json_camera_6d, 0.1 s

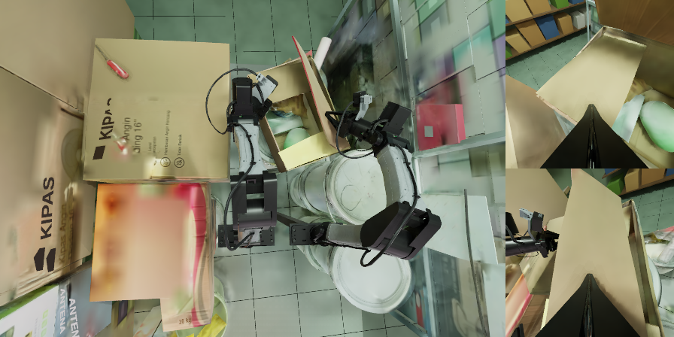R 256 -180 743, -71 -51 49, 69 -37 62, 0. L 38 -259 791, 41 -57 72, 81 59 1, 0. Camera 1840, 9 -12 -99
{"right": {"position": [0.256, -0.180, 0.743], "rotation": [0.138, -0.776, -0.616, 0.692, -0.370, 0.620], "gripper": 0.000}, "left": {"position": [0.038, -0.259, 0.791], "rotation": [0.430, -0.575, -0.696, 0.806, 0.592, 0.010], "gripper": 0.000}}

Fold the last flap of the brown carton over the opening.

{"right": {"position": [0.237, -0.168, 0.753], "rotation": [0.012, -0.734, -0.679, 0.738, -0.452, 0.501], "gripper": 0.000}, "left": {"position": [0.038, -0.257, 0.796], "rotation": [0.427, -0.592, -0.683, 0.807, 0.590, -0.007], "gripper": 0.000}}
